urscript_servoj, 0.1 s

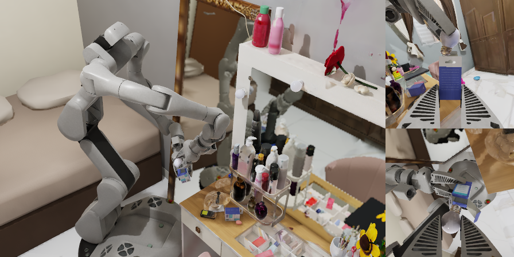R joints 41 -11 -126 -60 109 -79 34, 319 -45 331, -57 19 -80, 46 -73 -50, 43. L joints 67 14 7 -57 11 -59 -41, 331 -7 220, 48 -87 -14, -86 -43 -28, 51. Camera 904 -1463 1579, -28 78 -56, 94 34 0
servoj([0.7141, -0.1958, -2.1957, -1.0535, 1.8997, -1.3800, 0.5876]) # right
rq_move(163) # right
servoj([1.1618, 0.2400, 0.1220, -0.9865, 0.1984, -1.0301, -0.7221]) # left
rq_move(146) # left

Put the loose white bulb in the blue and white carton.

servoj([0.7183, -0.1465, -2.2605, -1.0047, 1.8922, -1.3859, 0.6769]) # right
rq_move(175) # right
servoj([1.1578, 0.2537, 0.1310, -0.9986, 0.1725, -1.0249, -0.7586]) # left
rq_move(151) # left
